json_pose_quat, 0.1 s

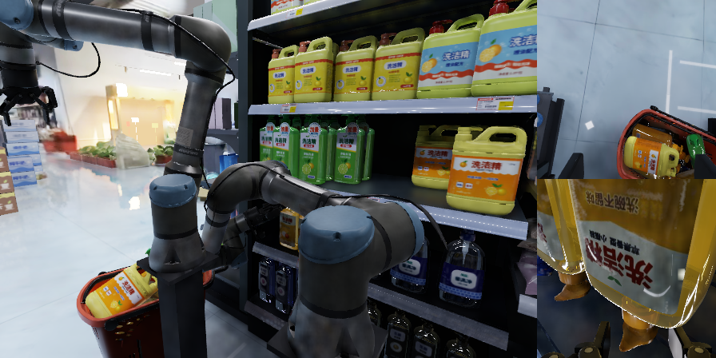R 511 215 199, 65 -65 40, 71 70 0, 52. L -184 667 530, 7 36 -93, 99 10 12, 88. Camera -396 -396 538, 77 60 -21, 61 -79 0
{"right": {"position": [0.511, 0.215, 0.199], "rotation": [0.771, 0.210, 0.507, -0.323], "gripper": 0.052}, "left": {"position": [-0.184, 0.667, 0.530], "rotation": [0.092, -0.652, -0.735, -0.161], "gripper": 0.088}}

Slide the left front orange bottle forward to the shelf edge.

{"right": {"position": [0.505, 0.218, 0.199], "rotation": [0.767, 0.220, 0.497, -0.342]}, "left": {"rotation": [0.092, -0.651, -0.736, -0.161]}}
